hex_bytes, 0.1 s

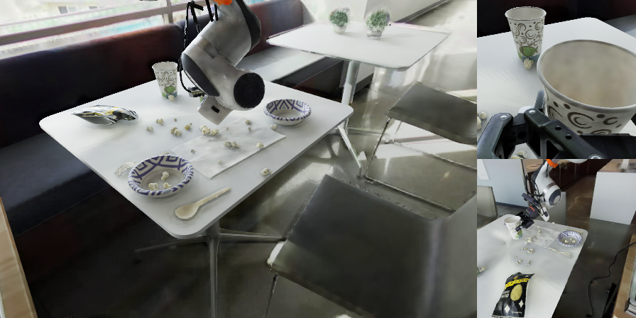R -91 356 871, -32 34 88, 94 0 34, 80. Camera 473, -1 58 82, 100 2 0

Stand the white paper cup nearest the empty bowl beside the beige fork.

7F87FA802800800800181
